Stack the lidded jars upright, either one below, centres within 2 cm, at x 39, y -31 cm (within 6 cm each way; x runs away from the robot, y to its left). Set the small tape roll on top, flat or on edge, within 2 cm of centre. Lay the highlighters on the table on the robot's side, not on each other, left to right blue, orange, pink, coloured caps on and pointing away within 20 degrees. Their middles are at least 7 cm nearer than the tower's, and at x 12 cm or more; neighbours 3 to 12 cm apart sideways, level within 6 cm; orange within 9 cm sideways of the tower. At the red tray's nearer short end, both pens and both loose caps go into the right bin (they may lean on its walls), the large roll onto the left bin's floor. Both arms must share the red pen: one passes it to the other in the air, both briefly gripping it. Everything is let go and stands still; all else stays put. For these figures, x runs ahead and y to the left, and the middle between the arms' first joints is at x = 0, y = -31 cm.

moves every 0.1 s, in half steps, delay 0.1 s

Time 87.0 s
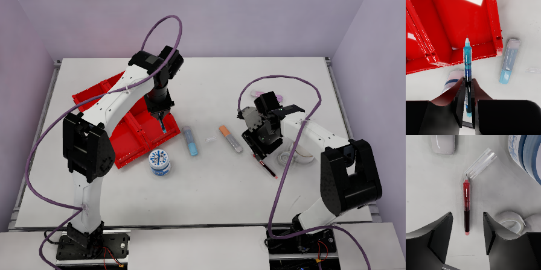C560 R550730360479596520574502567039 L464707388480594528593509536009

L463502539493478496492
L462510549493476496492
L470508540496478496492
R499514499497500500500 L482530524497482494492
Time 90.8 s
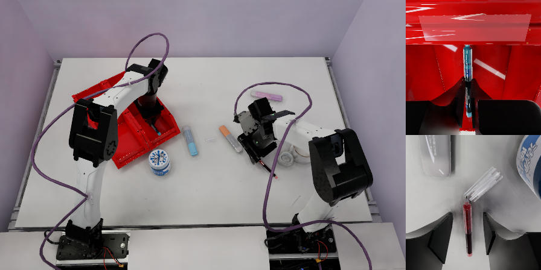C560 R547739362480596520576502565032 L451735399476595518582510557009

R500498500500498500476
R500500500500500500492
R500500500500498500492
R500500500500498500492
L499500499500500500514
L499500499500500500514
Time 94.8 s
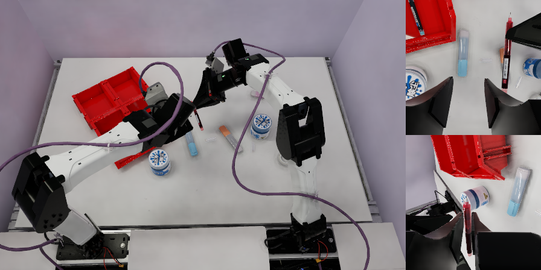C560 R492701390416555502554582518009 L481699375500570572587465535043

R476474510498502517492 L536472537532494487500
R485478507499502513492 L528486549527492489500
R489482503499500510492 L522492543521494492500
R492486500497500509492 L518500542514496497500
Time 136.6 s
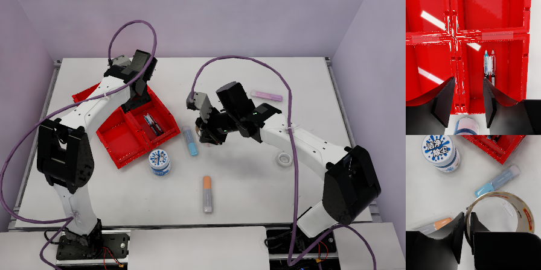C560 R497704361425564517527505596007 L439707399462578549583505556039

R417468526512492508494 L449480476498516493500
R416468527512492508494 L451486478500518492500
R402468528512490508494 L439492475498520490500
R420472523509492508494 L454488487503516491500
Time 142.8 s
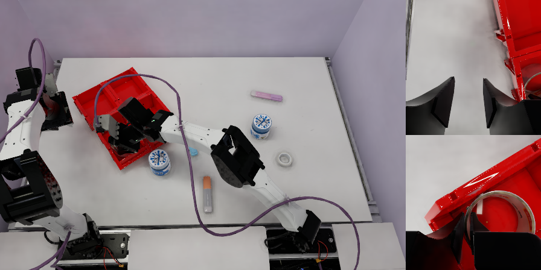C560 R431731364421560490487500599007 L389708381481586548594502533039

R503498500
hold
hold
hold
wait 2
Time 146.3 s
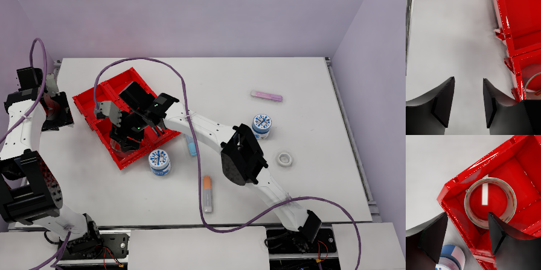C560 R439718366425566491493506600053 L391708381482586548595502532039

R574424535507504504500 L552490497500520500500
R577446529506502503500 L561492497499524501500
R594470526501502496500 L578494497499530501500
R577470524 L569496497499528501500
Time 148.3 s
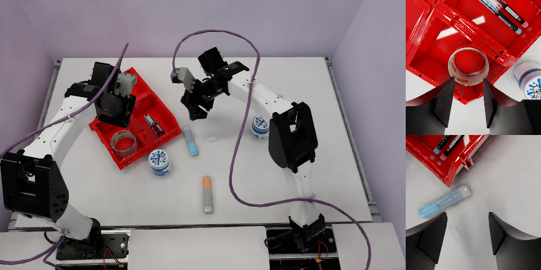C560 R493715394433574508516504599054 L440707383509588547595506470039

R580478515499502499500 L575508503497530497500
R582482515499502499500 L574508504497530497500
R591484521497502497500 L585510507496534499500
R577482512 L574510504497530497500
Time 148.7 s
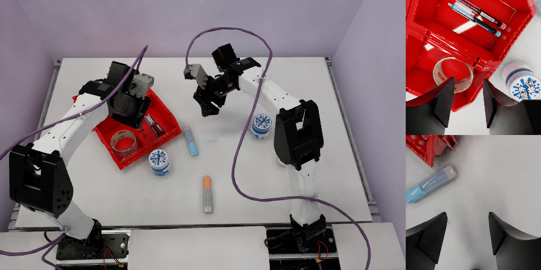C560 R504716399436576511520504598054 L450708383515588545590506458039

R577486515497502497500 L574512501496530499500
R575488520497502497500 L572512500496530499500
R581490528497502497500 L585512504497532497500
R567490523 L576514501497530497500
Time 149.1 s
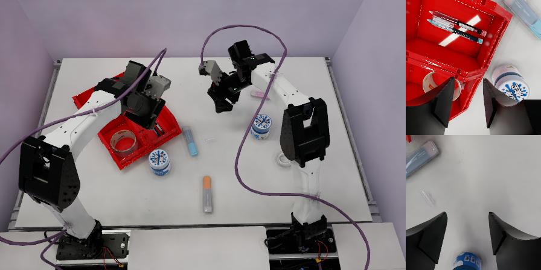C560 R514717403438578512524504597054 L459709383519589542585506447039

R576502525496502499500 L575516500496530499500
R580518521493504496500 L575516503497530497500
R587522522491504495500 L586514505497534497500
R571516518491502497500 L574516498496530496500
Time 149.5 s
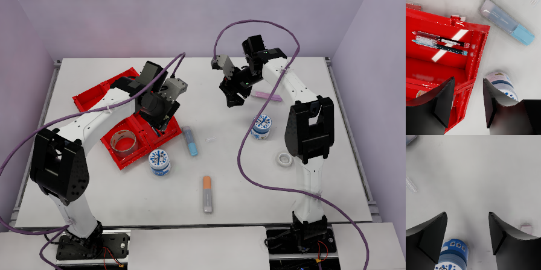C560 R526717409440579516528502596054 L471711383525589538576507435039

R577514521493502496500 L575518497494530497500
R578514519493502496500 L573520496494532497500
R587516525493504493500 L585522498496536499500
R571516515491504495500 L572522494494532497500
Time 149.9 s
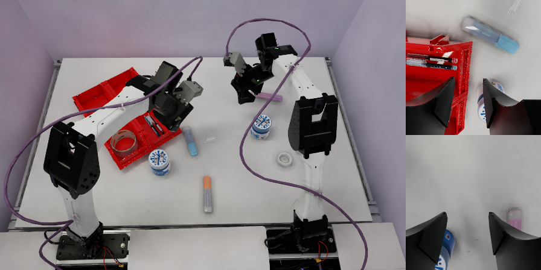C560 R536719414443580518532501595054 L481713384529589534567506426039

R578518517491504495500 L571528493494532497500
R581522514490504493500 L569530494494532497500
R591522521491506492500 L579532495496536499500
R572520511491504495500 L568530493494530497500
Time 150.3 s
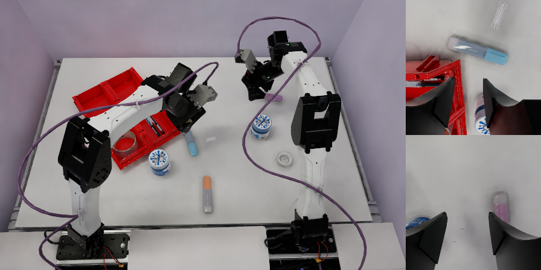C560 R546721420445581520535501594054 L491716384533590529556506417039

R572522505490504493500 L562534487493530499500
R562518504491502495500 L552532489493528499500
R560516507491502495500 L551530493494526497500
R552516503491502495500 L549532492494526497500
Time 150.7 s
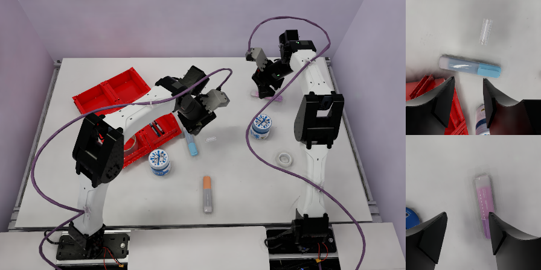C560 R556724424448583522539500592054 L499721384536590524545506411039

R547516498490502496500 L544528486494522497500
R539512491490502496500 L535520489494518497500
R537512491491502497500 L529518489494516497500
R532510489491500497500 L528518491494516497500
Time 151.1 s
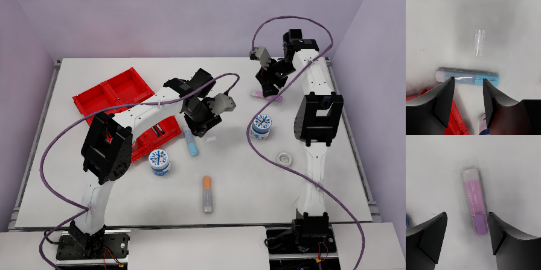C560 R560726426450584522540500591054 L503724384537591520538505408039

R530512492493500499500 L527522489494516497500
R532512495493500499500 L527526487494516497500
R534514494490502499500 L528526485494516497500
R532512492493502499500 L528524488494514497500
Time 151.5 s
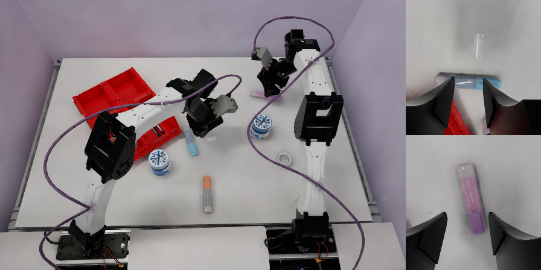C560 R562727428451584522541500591054 L504726384537591519534505406039

R527510487492500500500 L525518491494512497500
R521508481490500499500 L522514491494508494500
R518506481490500499500 L518510490494508494500
R517506483492500500500 L517508488494506494500
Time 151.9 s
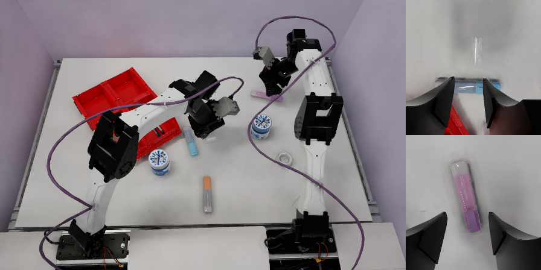C560 R563728429452584523542499591054 L506727384538591517531505405039

R517506483492500500500 L517508488496506496500
R515504484493500502500 L517508488496506496500
R511504488 L515508490496506496500
R506502494 L513508493497504497500
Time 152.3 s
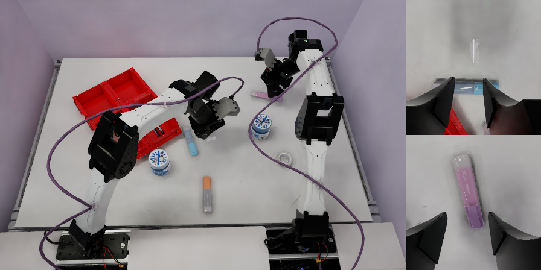C560 R565728427452585520542502591054 L507727383539591516530504405039

L508508497
R493498502 L504504501
R493498502 L502498504
R493496502 L502496504
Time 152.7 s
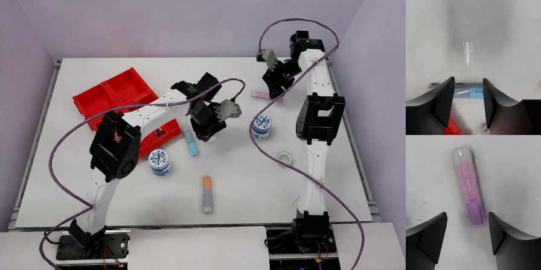C560 R566729426452586519542503591054 L508729382539591513529502404039

R494498503 L502496504
R496496502 L502496504
R497496503 L502496504
R497498503 L500496503
hold
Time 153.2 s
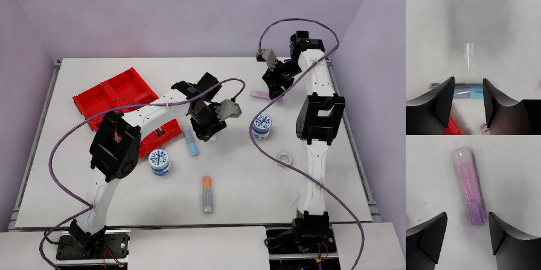C560 R566729426452585519542503591054 L508729382540591514529502404039

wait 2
R492514503500500500500 L504510504
R482530505 L510524504
R476546508 L517538505
R470556505 L518548504
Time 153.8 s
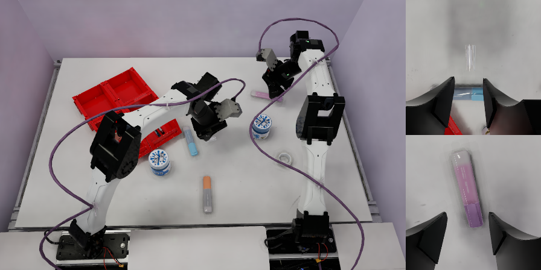C560 R566729427451585520542502591054 L508729382540590515529503404039

R468548505 L516550501
R469542506 L511544503
R475542503 L507536504
R479542499493502499500 L506530503
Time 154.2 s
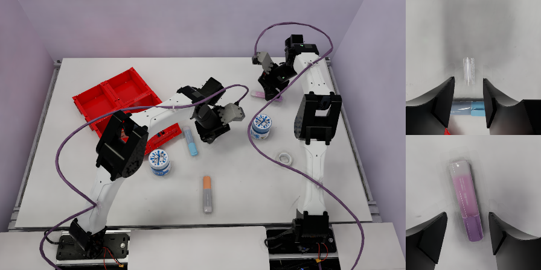C560 R563734429451585521541501591054 L512735383541590514527503404039

R482540496493504499500 L504528501
R481538493493502499500 L503528500
R487524499 L501522499497496503500
R494516500497504497500 L499520499497496503500
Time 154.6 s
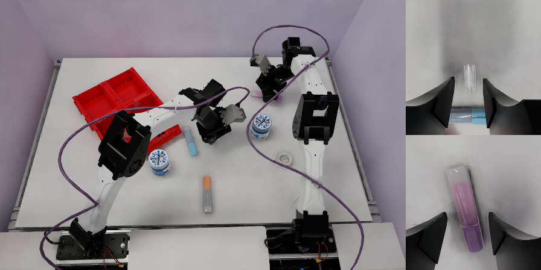C560 R562737429451585520541502591054 L513737384541590514527503404039

R497516500 L497516497496496504500
R497510500 L497512497497496503500
R497510500 L496510499
R497510500 L496510496497496503500
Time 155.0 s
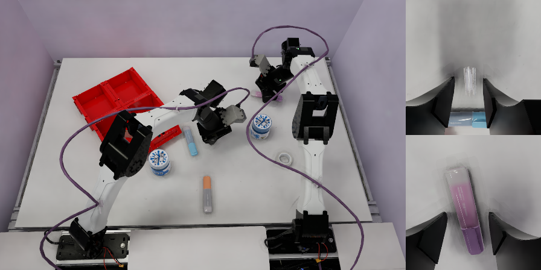C560 R562738429451585520541502591054 L513738384541590514527503404039

R497510500 L494510497
R497510500 L494508497
R497510500 L494508497
R497510497 L496504499
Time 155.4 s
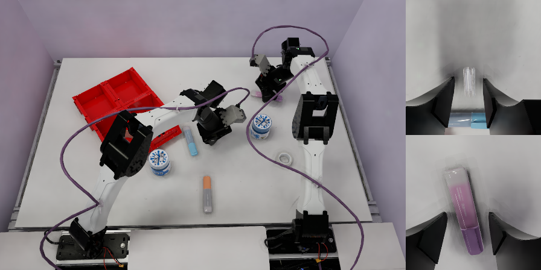C560 R562738429451584521542502591054 L513739384541590514528502404039

R497508497 L496504499
R499504499 L497502497
L497502497
L497502497
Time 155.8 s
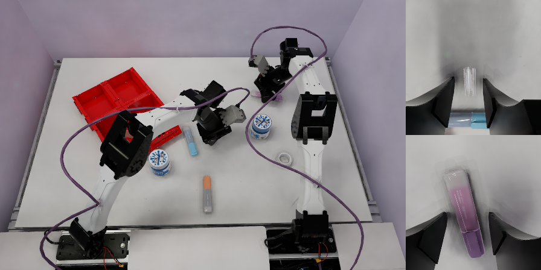C560 R561739429452585521543502590054 L513739384540590514529502404039

L497502497
L497502497
L497502497
L497502497
L497502497
L497502497
L499502499499500501461
L497502497499500501461
L497502497499500501475
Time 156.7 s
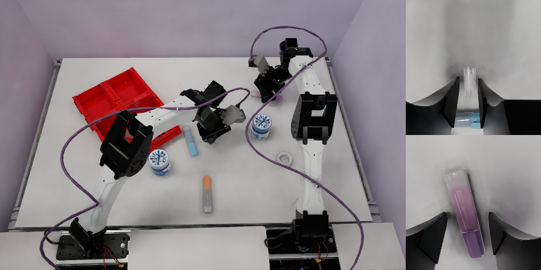C560 R561739429452585521543502590054 L513739384540590514529502404020

L499502499499500501487
L499502499499500501487
L499502499500500500487
R501502499500500500460
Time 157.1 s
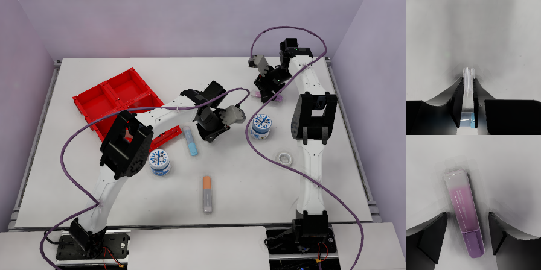C560 R561739429452585521543502590054 L513739384540591514529502404014

R501502499500500500460
R500502497500500500460
R500500497499500501476
R500502497499500501476
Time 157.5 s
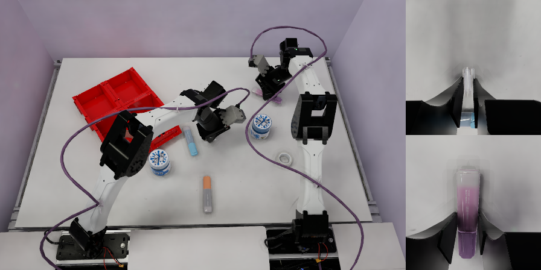C560 R561739430452585521543502590026 L513739384540591514529502404014

R500500497499500501476
L499478499
L499456499
R499478499 L489436503500486500490
R500456500 L479416505500474500490
R494428492503488497490 L469406512503462497490
R491404483510478496490 L461396515507454496490
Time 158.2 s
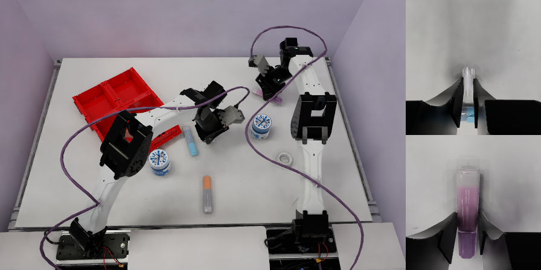C560 R561739429452586519543504590026 L511739382537592512532500405014

R491410478510476496490 L469398518510460493490
R481410459513470493490 L462408519510458493490
R472392448521464492490 L455424521506454494490
R468384450525462491490 L454442519504458496490
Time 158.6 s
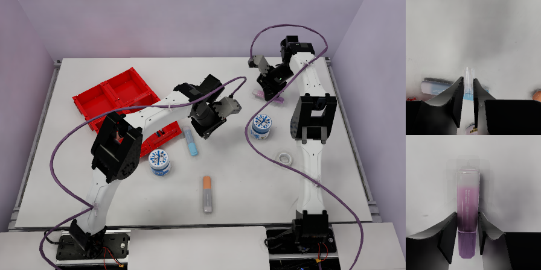C560 R561735424452587511535507593026 L507729383534592521549502413014

R462374456535458492490 L452440521504454496490
R460380464539456493490 L452434521506454494490
R468410461532460492490 L459432519508458494490
R466420457530460492490 L455428521508456494490
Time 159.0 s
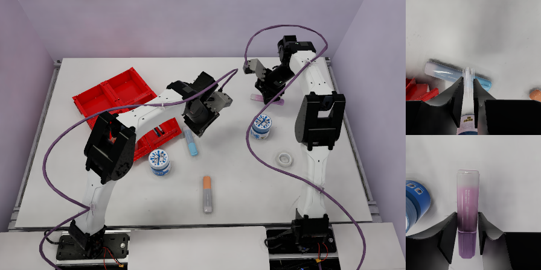C560 R558725414453588508521502598026 L502727384529592525563501422014

R465424456531458491490 L452430521508454494490
R469430457527460492490 L457436519507458496490
R466424451528458491490 L451438520507456496490
R465424447528458494490 L448438520506454497490
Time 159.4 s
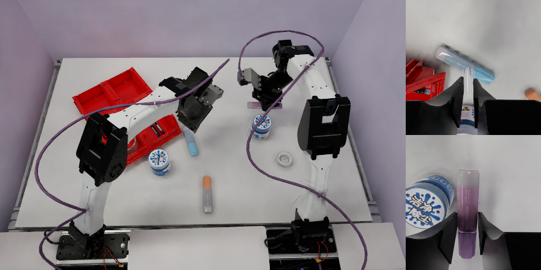C560 R553720404455589503501497600026 L496722386523592531577502436014

R470434441524460492490 L451440517507458496490
R466436437524458492490 L447438518507454496490
R466436437522456491490 L444436518507452496490
R470444441518462493490 L449440518507456496490
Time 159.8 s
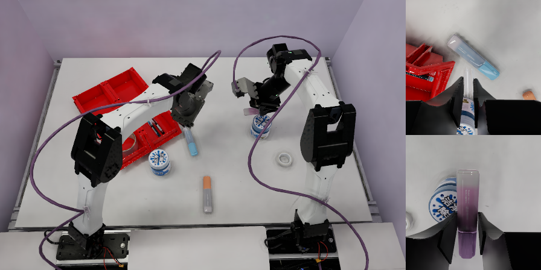C560 R549715394457590500483492598025 L490719387517592534587502451014

R469446437517460491490 L447442518508456497490
R470450427513458490490 L444440518508454497490
R476458430510462490490 L449440518510458496490
R474456423508458491490 L444440518510454496490
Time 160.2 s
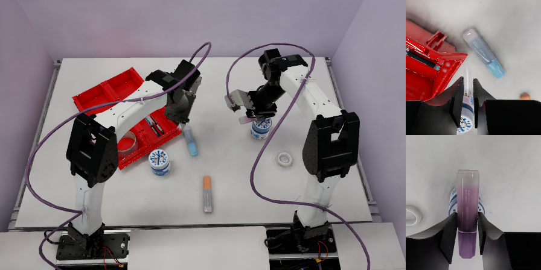C560 R544711386461592496465489593025 L483716388510593536595503468014

R476458419507458490490 L441440521511452497490
R481462427507462490490 L447444518510458498490
R477464420505460489490 L441448518510454498490
R475466416503458489490 L438448518510452498490
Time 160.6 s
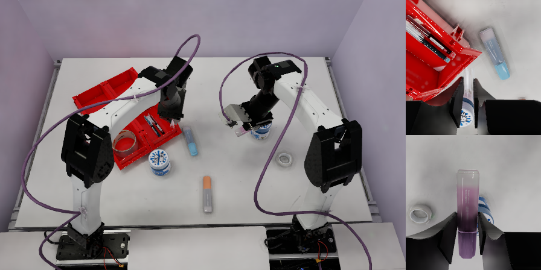C560 R540709377465593490450491586025 L477714389503593538599503485014

R481470427503464489490 L444448518511458497490
R481472421498462487490 L440450520511454497490
R483474417500460486490 L437456517511452497490
R488476428498466487490 L445460514511458497490
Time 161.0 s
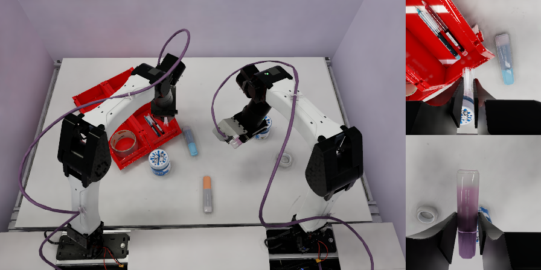C560 R534707366473595482433495574025 L470713391495593537600504505014

R487478418497462486490 L444474515511454500490
R488478417495460485490 L444486515510450501490
R494480431498468487490 L452486515510460501490
R491484422494464486490 L455498515508454500490
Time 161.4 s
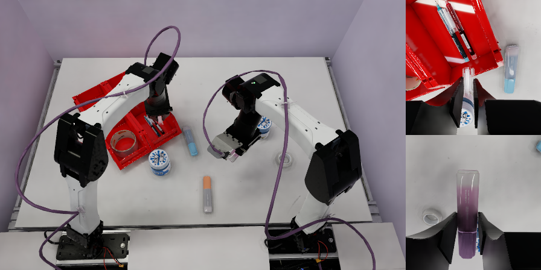C560 R530707356484595475421503561025 L463714392488592536597503524014

R491488420493462485490 L458512515508450500490
R494486434495468487490 L465508514508458500490
R493494427493464485490 L471518516510454501490
R495502424491464483490 L478526520510450501490
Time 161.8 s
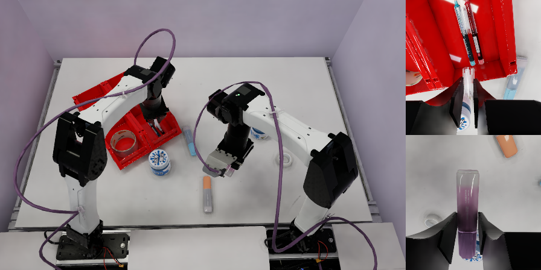C560 R526708347493595469413509549025 L459717391482593533592504539014

R494514422490460479490 L481552523510458501490
R493522421487458479490 L483576520509470503490
R499522441488464480490 L485576519509482503490
R502540452485464478490 L489560526510490501490
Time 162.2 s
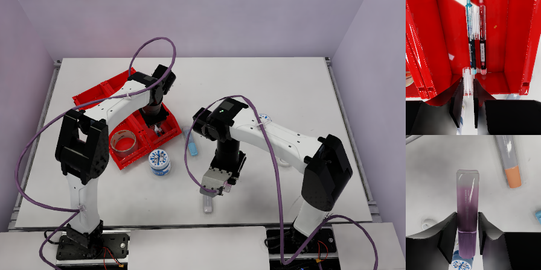C560 R522711336507593465406518530025 L457727389475593529583505555014

R500554459485460475490 L495540534514492500490
R505568469487464479490 L499520538514494500490
R507570481491472483490 L499508535513494501490
R506560494497482494490 L499500533511494503490
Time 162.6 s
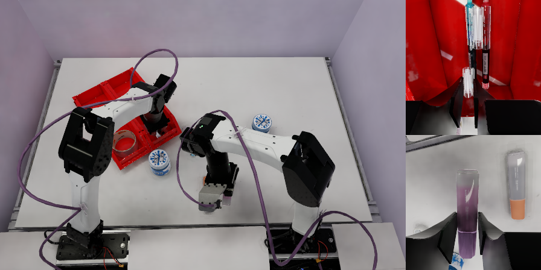C560 R520719330521589460405529515025 L457735389475592529582504556014

R499542501501486499490 L496494530510496504490
R494534503501488501490 L495494526509496503490
R494528503501490501490 L493494524509496503490
R499526501501492501490 L493494524509496503490
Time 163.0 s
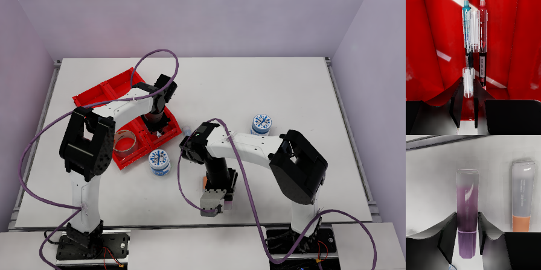C560 R521728329526587459406532509025 L457735391475592530582503557014

R500522500503492500490 L493494521507496504490
R500518500503492500490 L495494520506496503490
R500516500501492499490 L498494517506496503490
R501516499501492499490 L499494513
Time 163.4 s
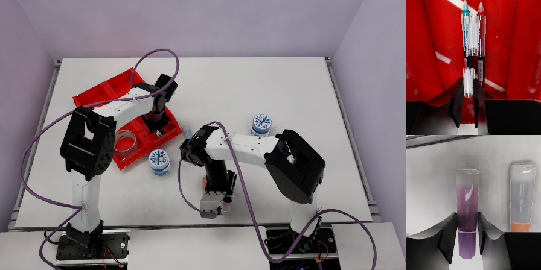C560 R521732330525588460406532509025 L457735392474591532582503558014

R503518497501494499490 L499494507
R503510497501494499490 L499494504
R501504499501494499490 L500494503
R500498497501494499490 L500494503
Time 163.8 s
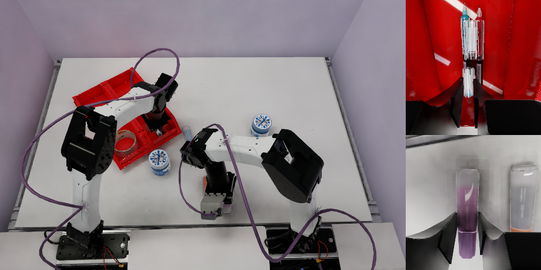C560 R521735330525588460405531509025 L457735393473591532581503559014

R503498497500494497490 L500494503
R503496497500494497490 L499496501
R504496496500494497490
R503496497500494497490
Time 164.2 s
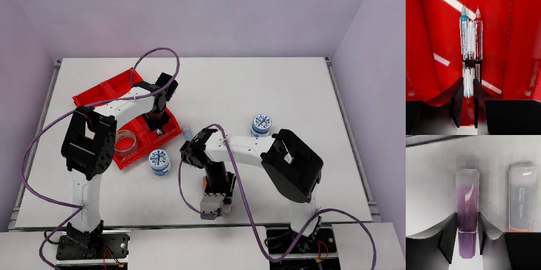C560 R521735330525588460405531509025 L457735394473591533581503559014

R503496497
R504496498
R504496498
R504496498
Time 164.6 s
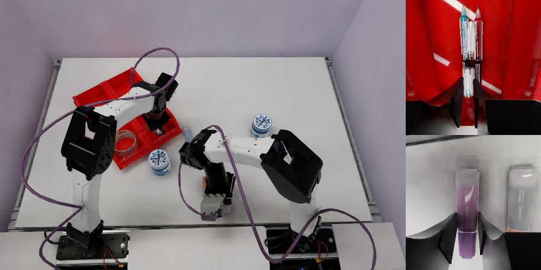C560 R521735330526588461405531507025 L457735394473591533581503559014

R504496498
R501496499
hold
hold
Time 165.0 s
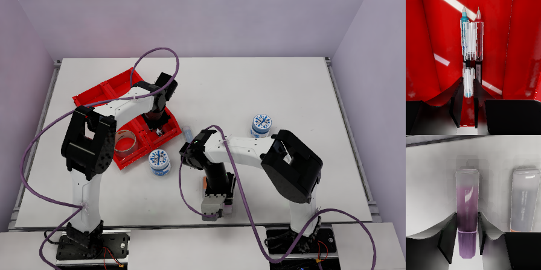C560 R521735329528588461406532506025 L457735394473591533581503559014

hold
R496498502
R496498502
R496500502501500501516
R496500502501500501516
R496500502501500501515
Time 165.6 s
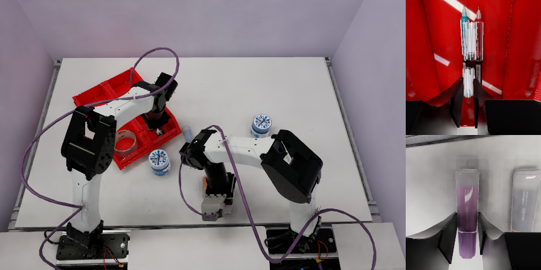C560 R522734329528588461406533506025 L457735394473591533581503559014

hold
hold
hold
hold
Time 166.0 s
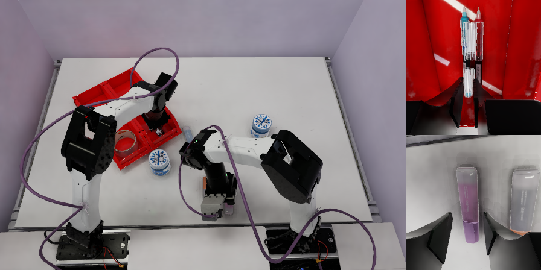C560 R521734329528588461406532506040 L457735394473591533581503559014

R496486504
R492474506
R494448506
R503430500
R523432511497512500500 L501498499499502499514
R539438526497522503500 L501498499499502499513
